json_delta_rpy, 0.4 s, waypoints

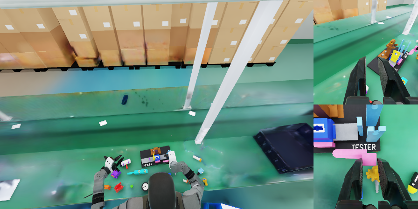R 274 -97 83, 50 3 -87, 9 -100 1, 20. L 283 254 234, 74 -63 -23, -65 -76 0, 17. Camera -47 25 1129, 66 -4 -75, -7 -100 -1

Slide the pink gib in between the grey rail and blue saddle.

{"right": {"position": {"x": 7.2, "y": 14.1, "z": -13.0}, "rotation": {"roll": -0.7, "pitch": -0.1, "yaw": 1.5}, "grip": 0.00}, "left": {"position": {"x": 0.0, "y": 0.0, "z": 0.1}, "rotation": {"roll": -0.1, "pitch": -0.1, "yaw": 0.0}}}
